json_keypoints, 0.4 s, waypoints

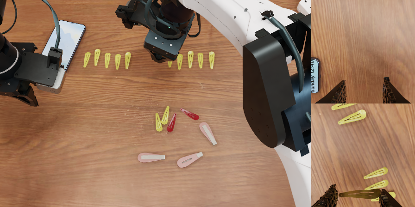R 423 25 77, 9 20 -97, 95 -33 2, 44. L 300 268 98, -3 -16 -99, -99 12 1, 36. Camera -6 -24 699, 44 8 -90, 7 -100 -6
{"right": {"points": [411.4, 0.4, 193.8, 392.6, 35.3, 76.1, 452.9, 14.5, 77.7]}, "left": {"points": [303.3, 287.8, 216.4, 271.8, 271.5, 98.4, 327.4, 264.9, 97.7]}}

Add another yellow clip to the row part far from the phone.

{"right": {"points": [434.8, 4.6, 169.9, 412.0, 38.4, 54.0, 465.1, 33.2, 54.2]}, "left": {"points": [303.4, 287.7, 216.3, 272.0, 271.5, 98.2, 327.3, 265.0, 97.6]}}
